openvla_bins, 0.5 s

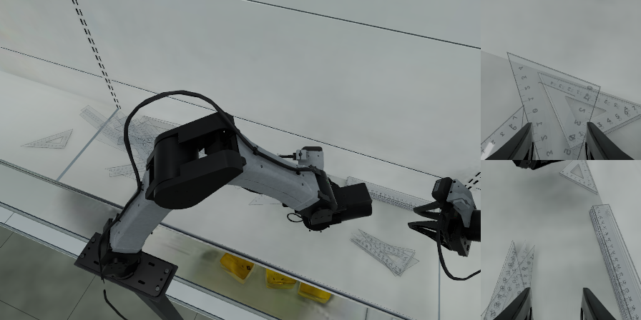R 361 119 676, -66 1 75, 52 -72 46, 35. L 140 42 797, -2 -34 94, 100 -1 2, 36. Camera 725, 0 -58 -82

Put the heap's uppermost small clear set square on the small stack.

127 129 128 126 126 130 90 133 133 137 129 127 129 86
